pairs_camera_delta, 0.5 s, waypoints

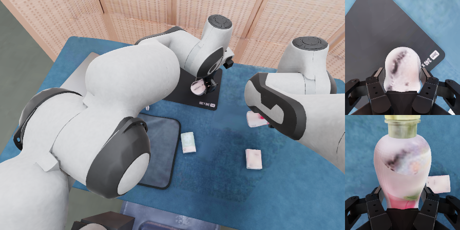R 368 7 698, 18 52 84, -18 85 -49, 60. L 131 -131 820, 0 39 92, 49 81 -34, 62. Camera 786, 0 -39 -92

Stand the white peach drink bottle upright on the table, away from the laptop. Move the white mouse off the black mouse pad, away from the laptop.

R: position x=+91 y=+136 z=-63 rotation rx=-7.4 ry=+30.8 rz=-3.6 grip=-40 | L: position x=+109 y=+42 z=-20 rotation rx=-0.1 ry=+5.9 rz=+13.7 grip=-36
